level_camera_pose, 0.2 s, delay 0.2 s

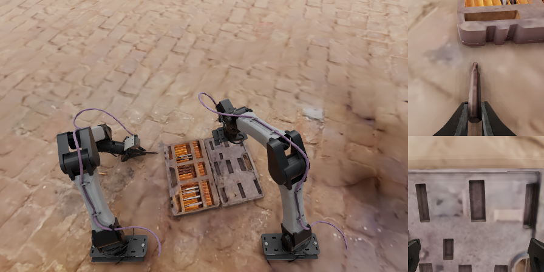R 103 847 549, -4 97 25, 97 -2 22, 90. L -290 903 516, 81 57 13, 15 1 -99, 11. Camera 933, 0 83 56, 100 0 0
R526712387496597525597498522090 L427726379581557513515501401011

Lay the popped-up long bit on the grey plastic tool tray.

R525704388493595532597499524090 L427730376581557512515499401038
